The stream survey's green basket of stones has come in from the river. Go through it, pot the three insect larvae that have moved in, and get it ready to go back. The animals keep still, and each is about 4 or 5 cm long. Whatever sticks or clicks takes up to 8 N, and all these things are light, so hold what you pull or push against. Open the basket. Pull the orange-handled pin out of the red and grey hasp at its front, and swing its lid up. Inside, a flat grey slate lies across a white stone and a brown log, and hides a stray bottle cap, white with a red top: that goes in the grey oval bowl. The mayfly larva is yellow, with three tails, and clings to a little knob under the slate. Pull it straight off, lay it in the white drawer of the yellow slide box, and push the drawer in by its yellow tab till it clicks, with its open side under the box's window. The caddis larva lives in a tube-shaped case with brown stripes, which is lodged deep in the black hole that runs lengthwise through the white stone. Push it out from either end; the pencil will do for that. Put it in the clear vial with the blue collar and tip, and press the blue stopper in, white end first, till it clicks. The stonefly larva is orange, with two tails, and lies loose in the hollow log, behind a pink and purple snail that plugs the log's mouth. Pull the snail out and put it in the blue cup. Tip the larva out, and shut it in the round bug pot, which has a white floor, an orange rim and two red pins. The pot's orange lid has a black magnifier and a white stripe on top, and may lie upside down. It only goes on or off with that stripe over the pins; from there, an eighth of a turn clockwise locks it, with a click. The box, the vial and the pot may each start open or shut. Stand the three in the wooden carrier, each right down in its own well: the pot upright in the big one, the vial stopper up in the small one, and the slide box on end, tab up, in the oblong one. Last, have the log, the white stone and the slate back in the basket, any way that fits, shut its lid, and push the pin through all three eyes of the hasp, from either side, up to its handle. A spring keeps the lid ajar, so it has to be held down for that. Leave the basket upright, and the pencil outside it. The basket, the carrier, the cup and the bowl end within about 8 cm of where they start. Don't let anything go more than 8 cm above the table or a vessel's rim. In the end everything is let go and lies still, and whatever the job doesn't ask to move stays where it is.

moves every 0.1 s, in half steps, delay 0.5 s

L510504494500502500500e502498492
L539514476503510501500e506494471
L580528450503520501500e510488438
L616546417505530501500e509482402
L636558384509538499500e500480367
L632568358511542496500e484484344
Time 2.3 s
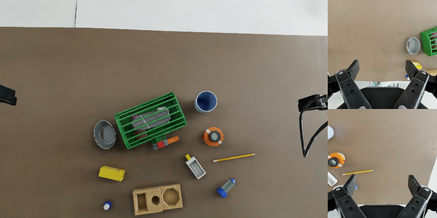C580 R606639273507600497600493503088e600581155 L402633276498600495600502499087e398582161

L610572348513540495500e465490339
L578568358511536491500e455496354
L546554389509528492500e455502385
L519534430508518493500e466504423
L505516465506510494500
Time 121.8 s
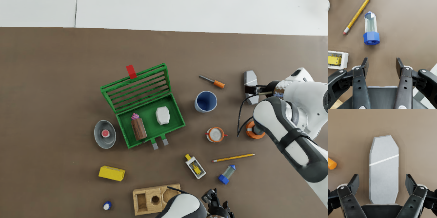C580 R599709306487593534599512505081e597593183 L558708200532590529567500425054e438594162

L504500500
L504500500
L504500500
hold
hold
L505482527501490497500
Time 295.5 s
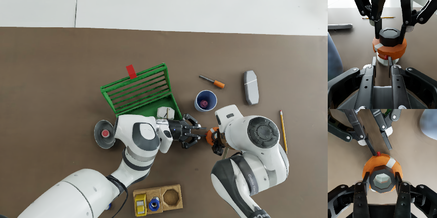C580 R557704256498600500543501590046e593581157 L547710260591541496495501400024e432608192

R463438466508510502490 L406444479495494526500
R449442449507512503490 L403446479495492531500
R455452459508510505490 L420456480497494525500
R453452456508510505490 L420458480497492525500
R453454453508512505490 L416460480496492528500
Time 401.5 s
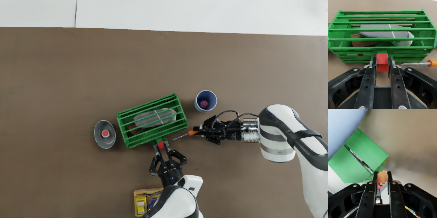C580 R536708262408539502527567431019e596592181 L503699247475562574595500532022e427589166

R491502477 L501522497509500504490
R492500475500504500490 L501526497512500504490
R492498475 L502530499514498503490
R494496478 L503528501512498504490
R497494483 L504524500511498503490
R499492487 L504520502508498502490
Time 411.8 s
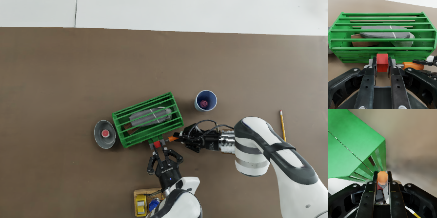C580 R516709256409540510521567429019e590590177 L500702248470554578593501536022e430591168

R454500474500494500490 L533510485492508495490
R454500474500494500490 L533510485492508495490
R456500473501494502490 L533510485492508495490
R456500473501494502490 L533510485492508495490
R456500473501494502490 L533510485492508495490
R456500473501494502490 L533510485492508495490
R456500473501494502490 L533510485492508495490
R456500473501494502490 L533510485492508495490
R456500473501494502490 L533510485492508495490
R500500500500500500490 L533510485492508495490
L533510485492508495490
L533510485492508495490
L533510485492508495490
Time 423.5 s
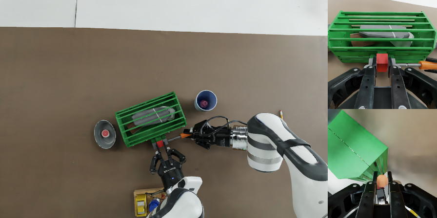C580 R527708260409539510521568430019e593590178 L503702249472555578594499534022e430592169

R537526476494492494490 L505510485496504500490
R537526476494492494490 L505510485496504500490
R537526476492492495490 L505510485496504500490
R531526474492492495490 L505510485496504500490
R524526474493494497490 L505510485496504500490
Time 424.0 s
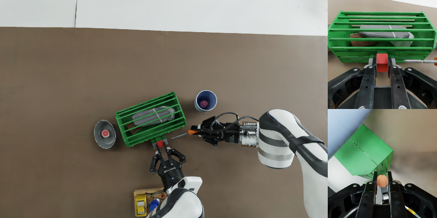C580 R533705263408537510520570431019e596590178 L503702249472555578594499534022e430592169

R519526473492494495490 L505510485496504500490
R518526471492494495490 L505510485496504500490
R516526472494494494490 L505510485496504500490
R516526472494494494490 L505510485496504500490
R516526472494494494490 L505510485496504500490
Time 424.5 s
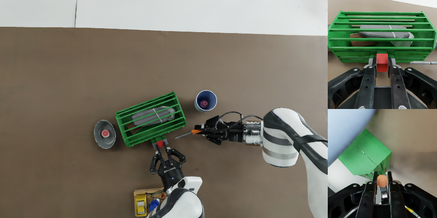C580 R536705263408537510521570432019e597590178 L503702249472555578594499534022e430592169

R516526472494494494490 L505510485496504500490
R516526472494494494490 L505510485496504500490
R516522476493494497490 L505510485496504500490
R514516480 L505510485496504500490
R509508488 L505510485496504500490
R504502491 L505510485496504500490
R502498492 L505510485496504500490
R502498492 L505510485496504500490
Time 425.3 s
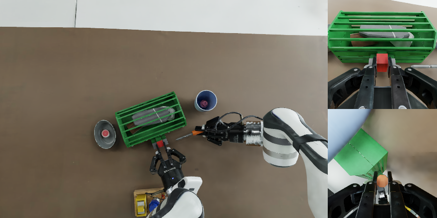C580 R537707262408538507523569431019e597590179 L503702249472555578594499534022e430592169

R502498492 L505510485496504500490
R502498492 L505510485496504500490
R502498492 L505510485496504500490
R502498492 L505510485496504500490
R503498493 L505510485496504500490
R501498495 L505510485496504500490
R502498496 L505510485496504500490
R501498497 L505510485496504500490
R501498497 L505510485496504500490
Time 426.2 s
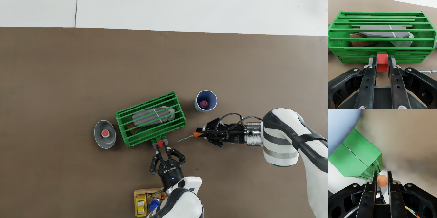C580 R538709260408539506524568430019e597591180 L503702249472555578594499534022e430592169

R501498497 L505510485496504500490
R501498497 L505510485496504500490
R501498497 L505510485496504500490
R501498497 L505510485496504500490
R501498497 L505510485496504500490
R501498497 L505510485496504500490
L505510485496504500490
R489498497 L505510485496504500490
R479500496502502499490 L505510485496504500490
R472500496 L505510485496504500490
R470502497 L505510485496504500490
R471500499 L505510485496504500490
R470500501503504498490 L505510485496504500490
R470500501503506498490 L505510485496504500490
R469500502503506498490 L505510485496504500490
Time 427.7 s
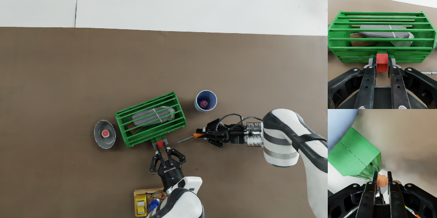C580 R538709259408539505525567430019e597591180 L503702249472555578594499534022e430592169

R470500504503506498490 L505510485496504500490
R475500505503508498490 L505510485496504500490
R482500509505508497490 L505510485496504500490
R486500508505508497490 L505510485496504500490
R488500507505506497490 L505510485496504500490
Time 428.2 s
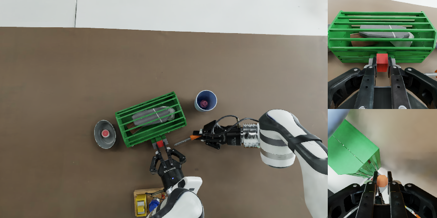C580 R535709258408538503525567430019e597591180 L503702249472555578594499534022e430592169

R488500507503506498490 L505510485496504500490
R488500507503506498490 L505510485496504500490
R488500507503506498490 L505510485496504500490
R489500509503506498490 L505510485496504500490
R487500510503506498490 L505510485496504500490
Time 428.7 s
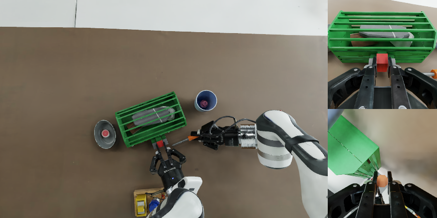C580 R533709257408538503525567430019e596591179 L503702249472555578594499534022e430592169

R487500510503506498490 L505510485496504500490
R487500510503506498490 L505510485496504500490
R487500510503506498490 L505510485496504500490
R487500510503506498490 L505510485496504500490
R488500507503506498490 L505510485496504500490
R492500502 L505510485496504500490
L505510485496504500490
L505510485496504500490
L505510485496504500490
L505510485496504500490
L505510485496504500490
L505510485496504500490
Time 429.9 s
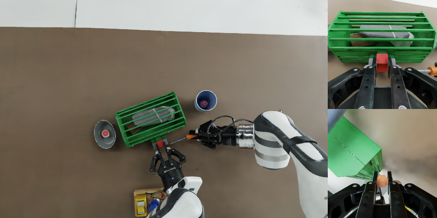C580 R531709258408539506524567430019e595590179 L503702249472555578594499534022e430592169

L505510485496504500490
L505510485496504500490
L505510485496504500490
L505510485496504500490
R497500507500498500490 L505510485496504500490
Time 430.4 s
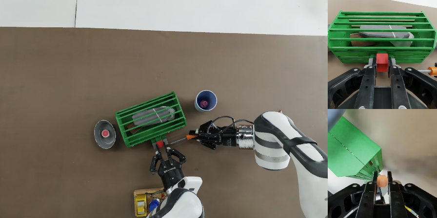C580 R532709258408539506524567429019e595590179 L503702249472555578594499534022e430592169

R496500512501496502490 L505510485496504500490
R491502517 L505510485496504500490
R490502522501492502490 L505510485496504500490
R491502520501494502490 L505510485496504500490
R490506515498494501490 L505510485496504500490
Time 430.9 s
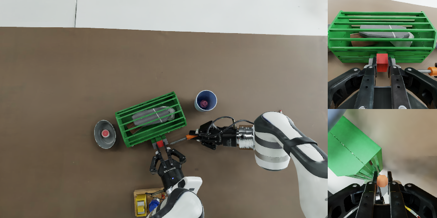C580 R532709258408539507524568430019e595590178 L503702249472555578594499534022e430592169

R492510510498494501490 L505510485496504500490
R493512509497494502490 L505510485496504500490
R493512509497494502490 L505510485496504500490
R495512508497494502490 L505510485496504500490
R495512508497494502490 L505510485496504500490
R495512508497494502490 L505510485496504500490
R495512508497494502490 L505510485496504500490
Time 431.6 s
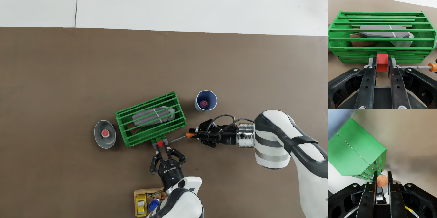C580 R531708260408539507524569432019e595590179 L503702249472555578594499534022e430592169

R495512508497494502490 L505510485496504500490
R494512506497494502490 L505510485496504500490
R498510504497494499490 L505510485496504500490
R499508503 L505510485496504500490
L505510485496504500490
L505510485496504500490
R502496496 L505510485496504500490
R501496495 L505510485496504500490
R502496496 L505510485496504500490
R502496496 L505510485496504500490
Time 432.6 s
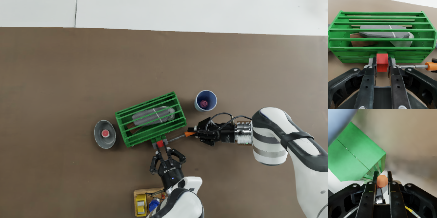C580 R530710261408538505525569432019e595592181 L503702249472555578594499534022e430592169

R502496496 L505510485496504500490
R501496497 L505510485496504500490
R501496497 L505510485496504500490
R501496497 L505510485496504500490
R501496497 L505510485496504500490
R501496497 L505510485496504500490
R502496499 L505510485496504500490
R502496499 L505510485496504500490
R502496499 L505510485496504500490
R502496499 L505510485496504500490
R487496494 L505510485496504500490
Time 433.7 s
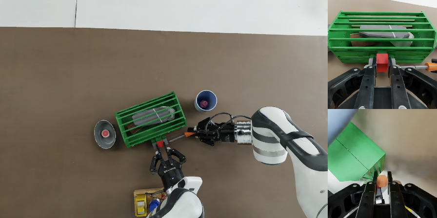C580 R530710261408538504526569432019e595592182 L503702249472555578594499534022e430592169

R475496489 L505510485496504500490
R460496484 L505510485496504500490
R449498481 L505510485496504500490
R435498476 L505510485496504500490
R419498469 L505510485496504500490
R408496464 L506510487496504500490
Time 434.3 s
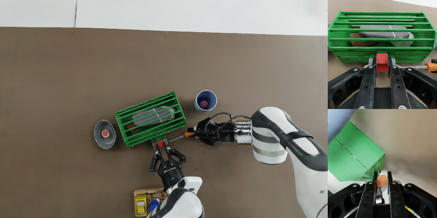C580 R530710260408538503526568432019e595592182 L503702249472555578594499534022e430592169

R403494458 L510508485495504499490
R401492452 L515508486493506497490
R422496456 L517508485493506497490
R458500472 L515508486493506497490
R481500483500506500490 L515508486493506497490
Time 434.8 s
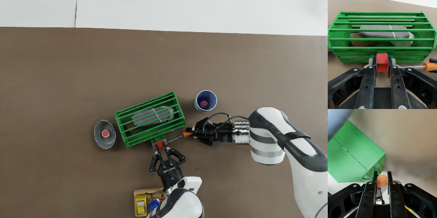C580 R528710261408540504526568432019e594592181 L502702249471555578594500535022e430592169

R486500488500508500490 L515508486493506497490
R482500485502508499490 L515508486493506497490
R476500484502506499490 L515508486493506497490
R477500486502506499490 L515508486493506497490
R483500487502506499490 L515508486493506497490
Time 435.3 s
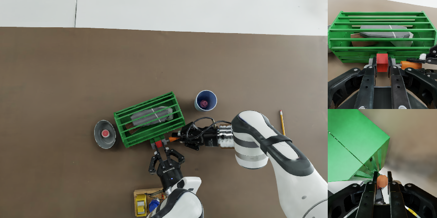C580 R515709256408538501527568432019e591592181 L501702248471555578594500535022e430592169

R489500490503506498490 L515508486493506497490
R492500491503506498490 L515508486493506497490
R495500491503506498490 L515508486493506497490
R496500493503506498490 L515508486493506497490
R496500493503506498490 L515508486493506497490
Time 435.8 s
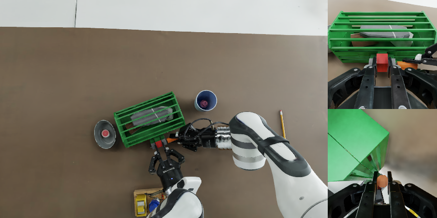C580 R512710255407538501527568431019e590592181 L501702248471555578594500535022e430592169

R498500492503506498490 L515508486493506497490
R498500492503506498490 L515508486493506497490
R498500492503506498490 L515508486493506497490
R498500492503506498490 L515508486493506497490
R499500494503506498490 L515508486493506497490
R499500494503506498490 L515508486493506497490
R497500495 L515508486493506497490
R497500495 L515508486493506497490
R497502495 L515508486493506497490
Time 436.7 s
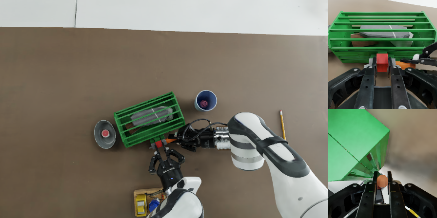C580 R511710254407537501527568431019e590592180 L502702248471555578594500535022e430592169

R497502495 L515508486493506497490
R497502495 L515508486493506497490
R497502495 L515508486493506497490
R497502495 L515508486493506497490
R497502495 L515508486493506497490
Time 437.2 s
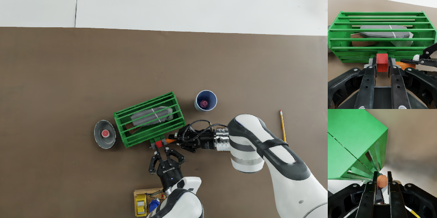C580 R512709254408538503526567430019e590591179 L502702248471555578594500535022e430592169

R497502495 L515508486493506497490
R497502495 L515508486493506497490
R497502495 L515508486493506497490
R491502493 L515508486493506497490
R488502491 L515508486493506497490
R488502491 L515508486493506497490
R488502491 L515508486493506497490
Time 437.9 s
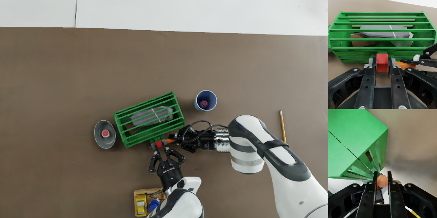C580 R512709254408538504525568431019e590591179 L502702248471555578594500535022e430592169

R486502492 L515508486493506497490
R486502492 L515508486493506497490
R486502492 L515508486493506497490
R486502492 L515508486493506497490
R486502492 L515508486493506497490
R486502492 L515508486493506497490
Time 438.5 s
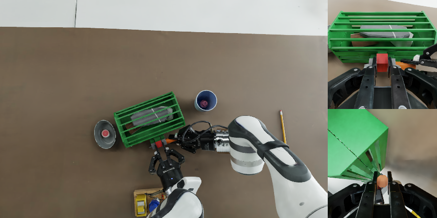C580 R512709254408539505525568431019e589591178 L502702248471555578594500535022e431592169

R488502491 L515508486493506497490
R488502491 L515508486493506497490
R488502491 L515508486493506497490
R488502491 L515508486493506497490
R488502491 L515508486493506497490
R492500495 L509500492496504498490
R499500498502500499490 L503492498499502498490
R499500498502500499518 L503492498499502498518
R499500498500500500518 L503492498499502498518
R499500498500500500518 L503492498499502498518
R501500502500500500510 L502490499500500500512
R509498511 L497486502
R516496519 L495484503
R517496520 L495484503
R517496520 L496484505
R517496520 L495484503
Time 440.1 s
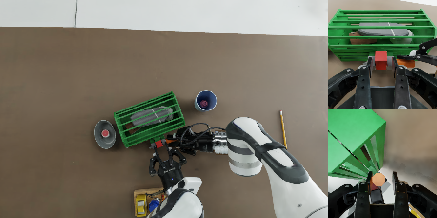C580 R510710252408539504526568432037e589591178 L502703248472555578594500534039e431592169

R517494520 L495484503
R515494517 L495486503
R511494514 L492486502
R531486509 L500472481
R552476506 L509456460
R574468503 L514442441
R586460493 L513430432
